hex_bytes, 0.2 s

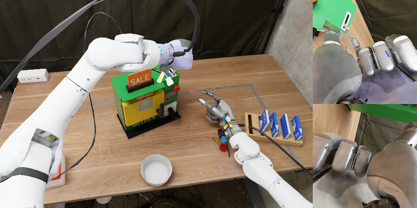R 188 760 651, -93 -7 37, -28 -52 -81, 95, tips -76 -106 229, -77 -221 229, -30 -142 132, -9 -145 129, 10 -152 121. L 52 547 612, -27 70 66, 88 -10 47, 27, tips -55 155 215, -54 190 216, -24 157 120, -4 160 116, 15 166 107. Camera 876, 0 77 64, 100 0 0

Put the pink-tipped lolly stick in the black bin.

80080080080080080000080080080080080080080080080080080080080080080079E8758347F5805820B07800800800800800800800800800800800800800800800
